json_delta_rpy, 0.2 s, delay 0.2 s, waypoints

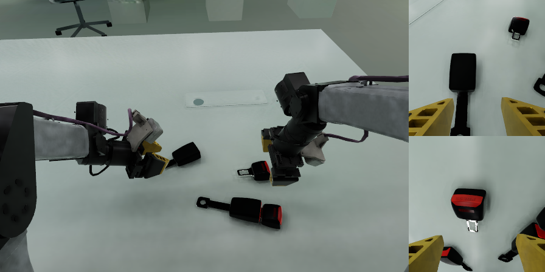R 379 -159 82, 22 17 -96, -97 -1 -23, 74. L 427 109 80, 33 -79 -52, -91 -40 4, 48. Camera -5 32 575, 70 -5 -71, -8 -100 0

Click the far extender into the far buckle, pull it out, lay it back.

{"right": {"position": {"x": -2.6, "y": 2.0, "z": 10.3}, "rotation": {"roll": 0.2, "pitch": -0.2, "yaw": 0.0}, "grip": 0.78}, "left": {"position": {"x": 1.7, "y": -1.6, "z": 6.9}, "rotation": {"roll": -0.6, "pitch": -1.9, "yaw": -0.3}, "grip": 0.50}}
